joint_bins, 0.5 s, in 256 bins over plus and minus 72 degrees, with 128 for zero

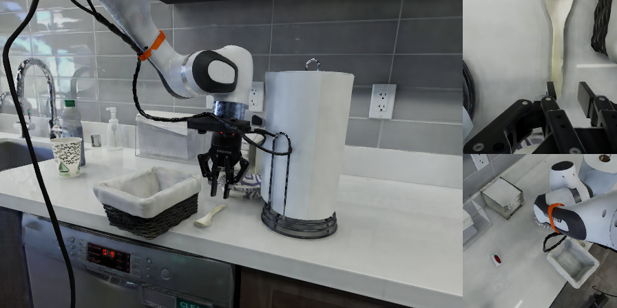R joints 28 26 -40 -113 15 122 -30, 543 -105 38, -21 -3 -98, -16 99 1, 31. Camera 2 -456 290, 83 50 -23, 52 -85 3

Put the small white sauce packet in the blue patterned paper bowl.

140 131 137 133 133 133 156 172
